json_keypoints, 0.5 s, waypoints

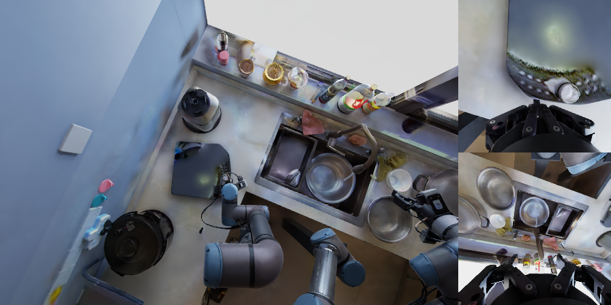R 381 -278 514, 48 2 -88, 0 100 2, 87. L 286 380 34, 0 -1 -100, 100 4 0, 0. Camera 349 385 1358, 12 2 -99, 13 -99 -1
{"right": {"points": [322.7, -280.2, 618.9, 380.4, -331.5, 512.5, 380.6, -224.2, 515.1]}, "left": {"points": [286.0, 381.1, 154.3, 295.7, 380.8, 34.3, 275.7, 380.0, 34.3]}}

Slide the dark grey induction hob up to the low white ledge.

{"right": {"points": [322.7, -280.3, 619.0, 380.4, -331.6, 512.5, 380.6, -224.1, 515.1]}, "left": {"points": [282.7, 383.4, 156.6, 292.6, 383.4, 36.6, 272.5, 382.6, 36.7]}}
